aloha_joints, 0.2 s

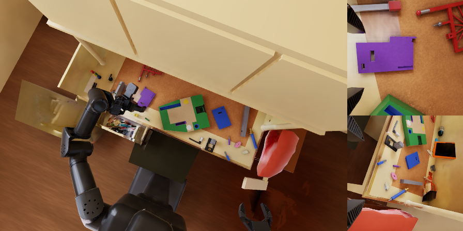R joints 35 -24 -79 -151 -28 71 70, 260 -443 220, 76 31 -57, 36 -93 -2, 94. L joints -53 50 -30 -81 103 89 37, 517 316 65, 31 -21 -93, -23 -96 14, 90. Camera 413 46 1126, 11 4 -99, 38 -93 0
[-0.932, 0.873, -0.517, -1.406, 1.793, 1.554, 0.637, 0.95, 0.618, -0.426, -1.371, -2.642, -0.486, 1.243, 1.230, 1.00]

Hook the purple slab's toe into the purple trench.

[-1.004, 0.860, -0.625, -1.356, 1.878, 1.520, 0.732, 0.95, 0.618, -0.426, -1.371, -2.642, -0.486, 1.243, 1.230, 1.00]
